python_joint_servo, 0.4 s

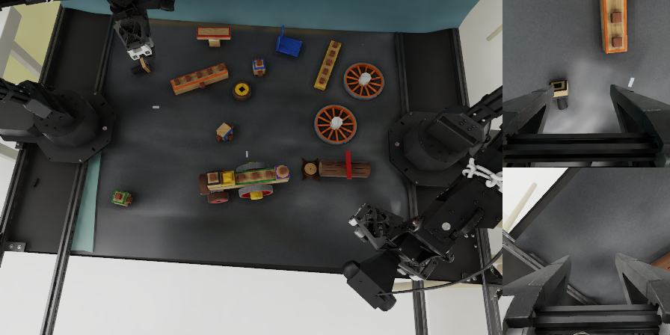R joints 53 -3 20 0 73 2, -261 -266 161, 0 0 -100, 64 77 0, 43. L joints 47 -18 42 -7 58 31, 181 266 132, 2 -17 -98, -95 -32 3, 55. Camera -307 -14 811, 27 1 -96, 7 -100 1
right.servo_j([0.920, -0.056, 0.346, -0.004, 1.282, 0.043])
right.gripper.move(0.043)
left.servo_j([0.812, -0.314, 0.728, -0.127, 1.015, 0.544])
left.gripper.move(0.055)

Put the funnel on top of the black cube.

left.servo_j([1.112, -0.332, 0.984, -0.200, 0.753, 0.833])
